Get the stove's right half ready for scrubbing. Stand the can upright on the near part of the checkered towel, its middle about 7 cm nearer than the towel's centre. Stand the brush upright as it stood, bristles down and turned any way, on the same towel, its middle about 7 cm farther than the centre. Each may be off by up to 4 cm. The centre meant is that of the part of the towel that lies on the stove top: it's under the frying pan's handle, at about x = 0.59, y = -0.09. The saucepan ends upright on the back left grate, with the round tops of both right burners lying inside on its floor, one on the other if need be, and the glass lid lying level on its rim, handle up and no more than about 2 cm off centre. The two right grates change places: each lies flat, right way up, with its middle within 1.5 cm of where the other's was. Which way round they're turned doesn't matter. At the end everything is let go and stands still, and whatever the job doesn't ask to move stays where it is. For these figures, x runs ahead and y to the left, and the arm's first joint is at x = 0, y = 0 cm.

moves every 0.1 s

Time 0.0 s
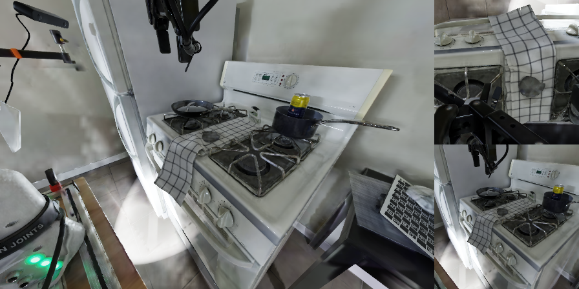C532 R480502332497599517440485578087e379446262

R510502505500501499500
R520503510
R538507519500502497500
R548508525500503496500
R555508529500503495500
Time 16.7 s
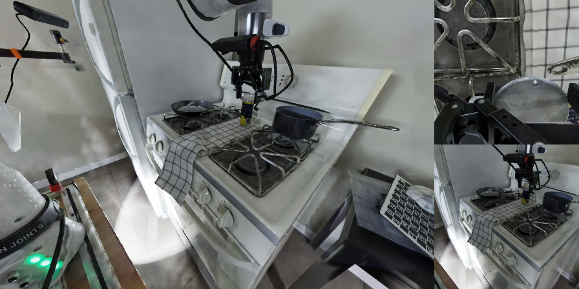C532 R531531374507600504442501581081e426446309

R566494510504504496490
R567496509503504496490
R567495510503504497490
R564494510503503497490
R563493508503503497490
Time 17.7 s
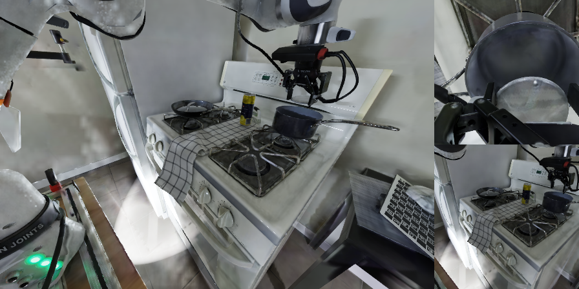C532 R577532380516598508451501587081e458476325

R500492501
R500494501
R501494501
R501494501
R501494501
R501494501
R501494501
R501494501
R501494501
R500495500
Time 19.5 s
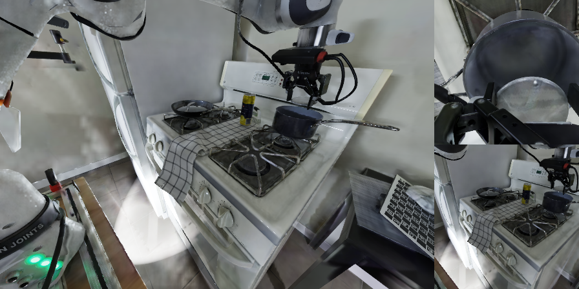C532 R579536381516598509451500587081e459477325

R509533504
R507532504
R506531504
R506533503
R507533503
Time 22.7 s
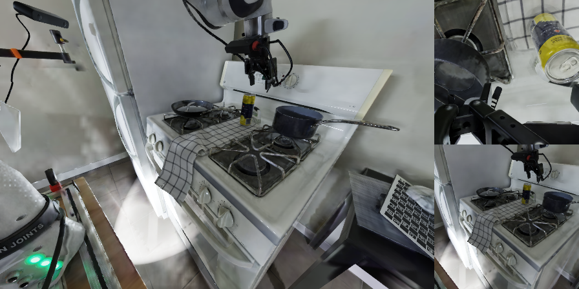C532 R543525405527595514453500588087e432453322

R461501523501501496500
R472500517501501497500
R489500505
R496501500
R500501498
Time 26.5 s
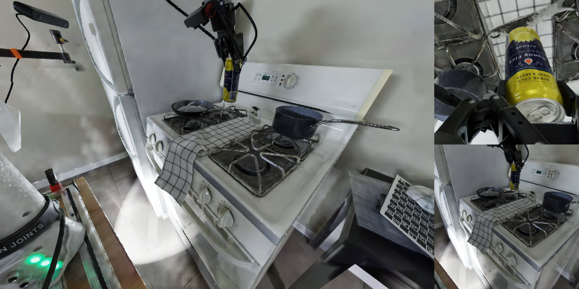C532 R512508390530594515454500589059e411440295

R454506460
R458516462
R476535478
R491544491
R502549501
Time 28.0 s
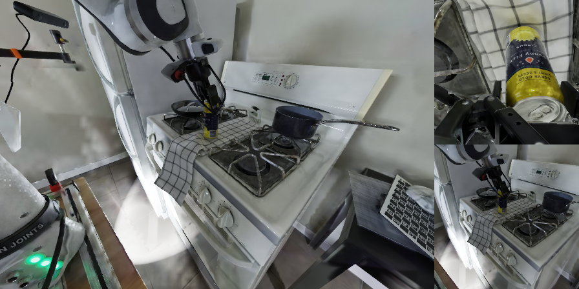C532 R498541377530594516454500589071e405439284

R502500501500500500520
R502500501500500500512
hold
hold
hold
hold
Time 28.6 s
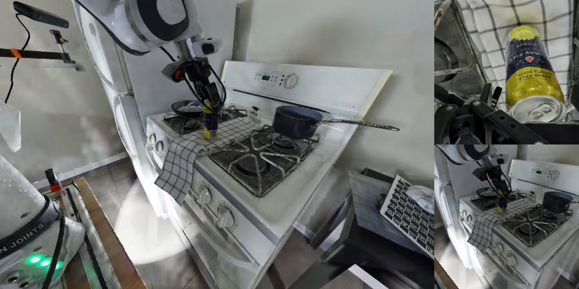C532 R498541377530594516454500589087e405439284

hold
hold
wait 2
R496490498
R493479497
R495464502498494499500
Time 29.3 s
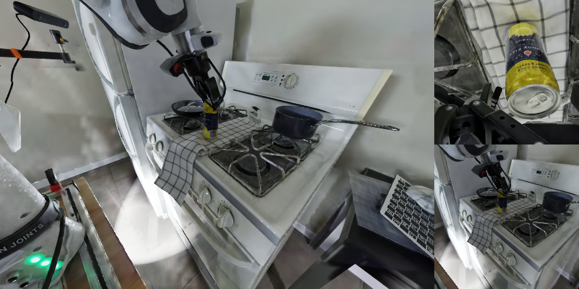C532 R497536377531594516452500588087e405439284

R499458509495488498500
R518473527492479497488
R533491541489471495488
R545504549488468495483
R544500548489468495492
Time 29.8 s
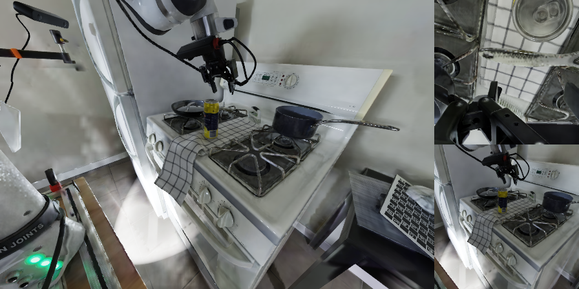C532 R510527394532594515418519554071e413441298

R540493545489468495485
R540494544489468495492
R541499547488469495486
R542499547489469495492
R542505546489471496488
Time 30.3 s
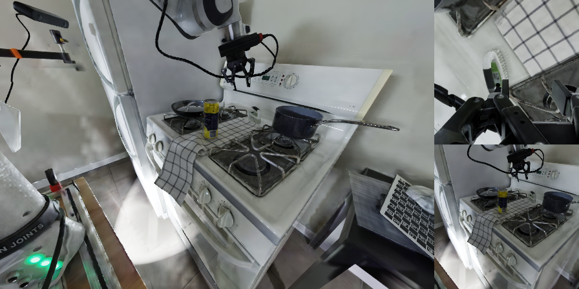C532 R531527418533593514406534493051e426452324

R542513546490472496494
R537528541493480497494
R531535536496488499500
R520530523498493500500
R514521516499496500500
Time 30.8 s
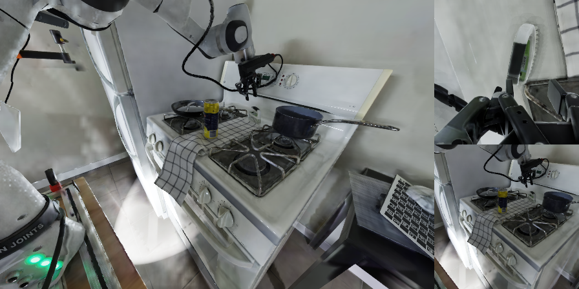C532 R547542436533593514414535463044e441473341

R505508506
R501500502
R499497500
R499498499
hold
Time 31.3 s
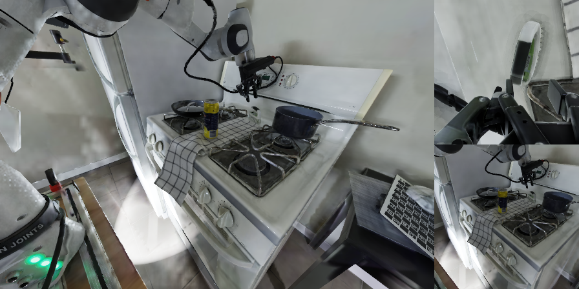C532 R548543437533593514414536462044e443476342

hold
R505509500502505499500
R511519500505510497500
R516528502505510496500
R516529502504509496500
R512520503502506498500
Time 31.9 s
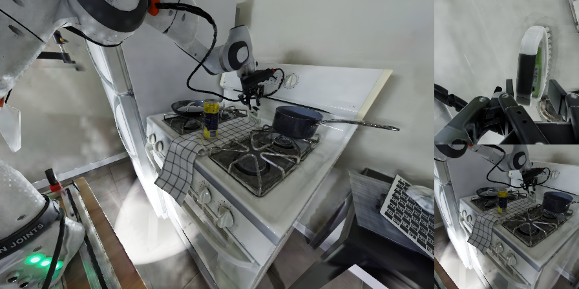C532 R554555438538591515412541478044e444480344

R510514503
R505506502500500499461
R502502501500500500461
R500499500500500500464
R499499500500500500473
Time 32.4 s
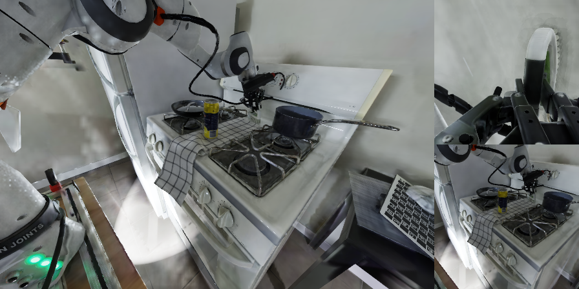C532 R556558438539591515412542478023e445483345

R499499500500500500482
R500499500500500500482
R500488496500503500477
R500477492500505500477
R491479480500517500477
R481491472500528500490
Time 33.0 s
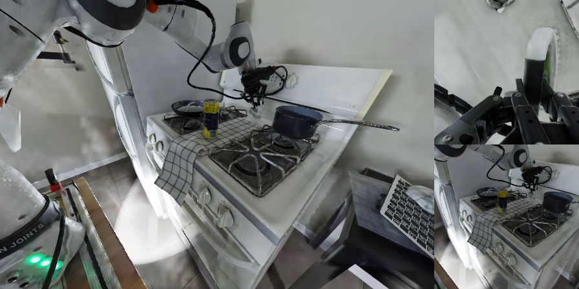C532 R554551433540591509409541495023e443479344

R475502470498532499490
R476500471499532499490
R478497468499532499490
R478497467499532499490
R476498468499532499490
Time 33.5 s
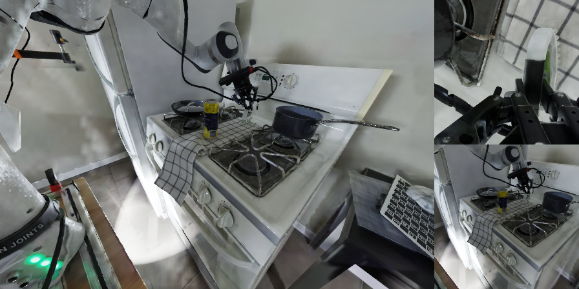C532 R541552417538591484422541547023e431470345

R476498469499532500490
R470499465499524500490
R464500464500515500490
R464502467500507499490
R470503472
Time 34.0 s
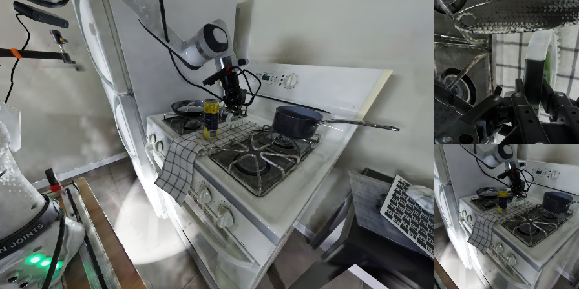C532 R525552400530591471441542569023e423461340

R486506484
R493509492
R499507498
R500504500
R501501500500500499521
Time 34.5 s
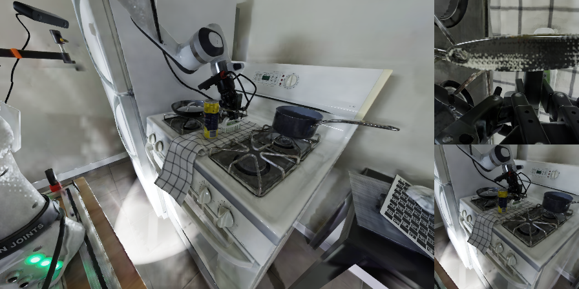C532 R522556397531591471441542569023e420458337

R501500500500500499521
R501500500500500499521
R501500500500500499514
R501500499500500500506
R501500499
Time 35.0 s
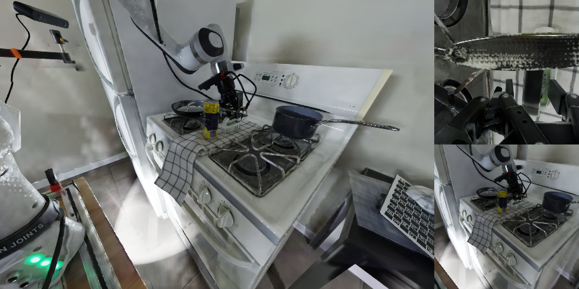C532 R522556397531591472441542569044e420458337

R500499499
R500499500
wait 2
R496489503
R492479506
R488463508501501500500
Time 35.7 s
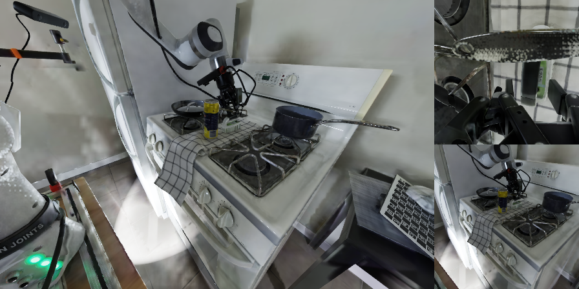C532 R520550399531591472440541569044e420456335

R488455506
R502457484506506500514
R515464464510510501514
R529481444514511502526
R531492442514510502517
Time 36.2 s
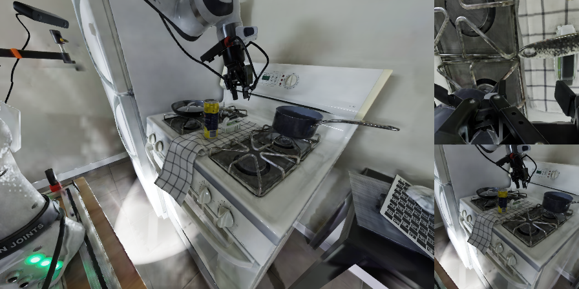C532 R527532384526595483451528583061e419447319

R525507442514510501525
R520513441514510501518
R509524443513509501515
R503532445511508501506
R495540455509507501500
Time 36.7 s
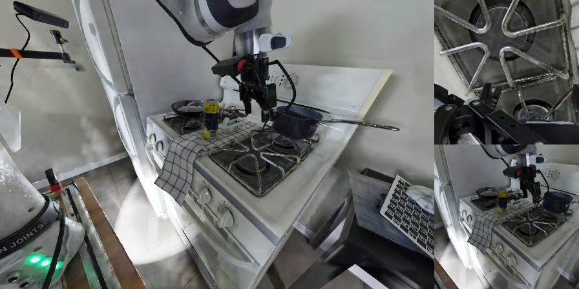C532 R534543354522598500467508594088e420442301

R492541460508506500500
R492532470506504500500
R493523478504502500500
R497509491
R499502498
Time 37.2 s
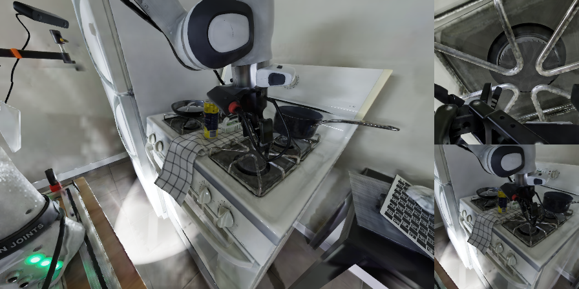C532 R531555341521598506472501596087e420441296

R500499502
hold
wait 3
R501508500
R503517500
R506524500
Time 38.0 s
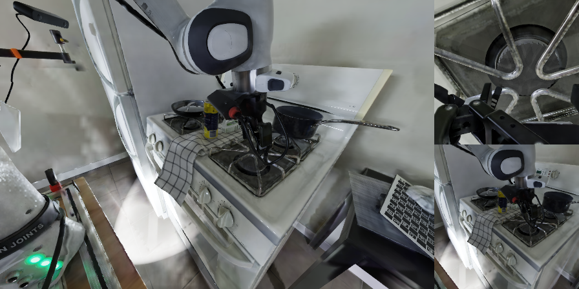C532 R531559342521598506472500596087e421442299

R507524501
R505518502
R505513501
R503507500501501500468
R502503500501501500468
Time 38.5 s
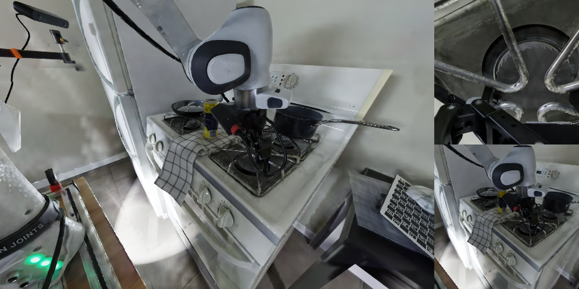C532 R533567342521598506473500596080e424444306

R501500500500500500471
R500500500500500500480
R500501499500500500482
R500501499500500500482
R500490499500500500460
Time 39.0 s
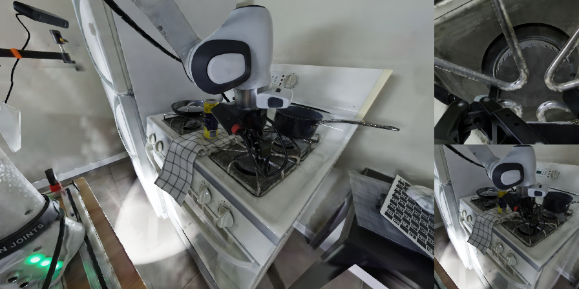C532 R533566342521598506473500596074e423444305

R500478499500500500460
R500456499500500499460
R501443499
R500439498
R501440499
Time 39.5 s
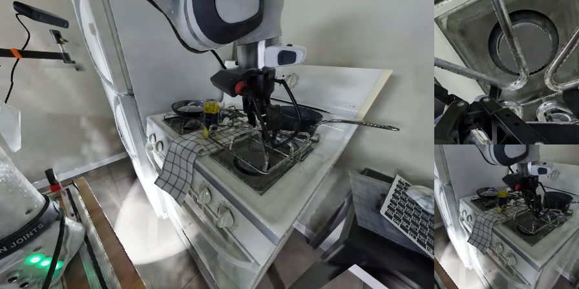C532 R533543342522597507472499596074e418441292

R501440508
R500441515
R501461538
R501481557
R502498572499499500490
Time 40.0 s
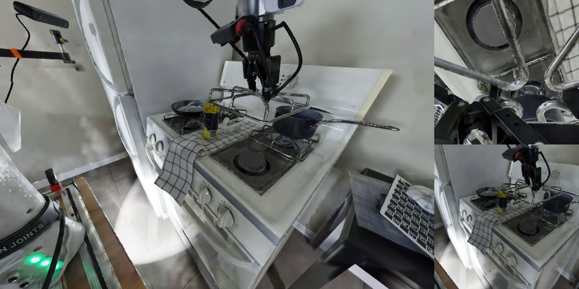C532 R533524361522597507472500596073e417441295

R504499570
R505494564
R504493564500499500490
R503498568
R504502569499500501490
